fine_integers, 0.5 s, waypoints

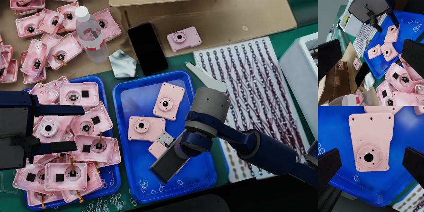R 345 -65 58, 10 7 -99, 54 -84 0, 86. L 422 133 233, -6 -87 -49, -54 44 -71, 85. Camera 239 -6 868, 28 -7 -96, -25 -97 -1
34539,-6456,5778,-29746,-8761,-1815,8569,42239,13278,23299,6598,-23689,13532,8529

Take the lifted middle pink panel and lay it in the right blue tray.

34101,-6550,2178,-29752,-8807,-1740,8106,42523,13363,23344,6621,-23716,13538,8556
